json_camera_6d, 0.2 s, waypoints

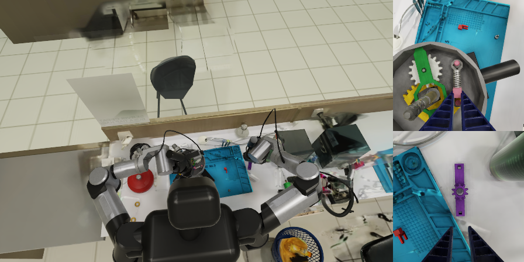R 327 179 1296, 9 27 96, 97 21 -15, 23. L -15 197 1172, 49 25 84, 39 79 -47, 11. Camera 1323, -2 -51 -86
{"right": {"position": [0.327, 0.179, 1.296], "rotation": [0.245, -0.938, 0.247, 0.966, 0.212, -0.151], "gripper": 0.023}, "left": {"position": [-0.015, 0.197, 1.172], "rotation": [0.783, -0.552, -0.286, 0.389, 0.794, -0.466], "gripper": 0.011}}

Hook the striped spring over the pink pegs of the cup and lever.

{"right": {"position": [0.327, 0.179, 1.296], "rotation": [0.243, -0.938, 0.247, 0.966, 0.211, -0.150], "gripper": 0.024}, "left": {"position": [-0.017, 0.198, 1.173], "rotation": [0.787, -0.550, -0.278, 0.389, 0.793, -0.469], "gripper": 0.026}}
